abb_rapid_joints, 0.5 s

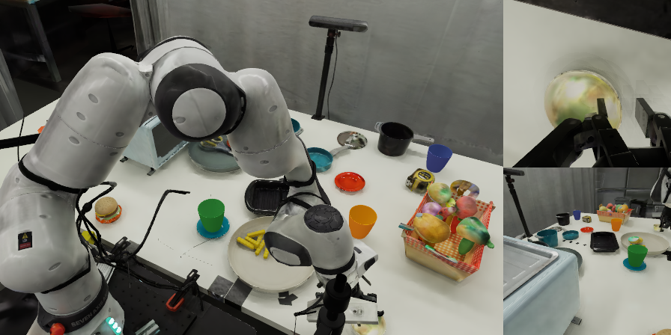R joints -38 39 -9 -127 47 183 -107, 319 -479 34, 9 -28 -96, -27 92 -29, 33. Camera -200 -504 891, 67 37 -64, 49 -87 0
MoveAbsJ [-37.7,39.3,-9.1,-126.7,46.7,182.7,-106.9], vmax, fine, tool0;
g_MoveTo 33.2;

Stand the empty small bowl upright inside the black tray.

MoveAbsJ [-37.7,39.3,-9.1,-126.7,46.8,182.8,-107.1], vmax, fine, tool0;
g_MoveTo 0.2;
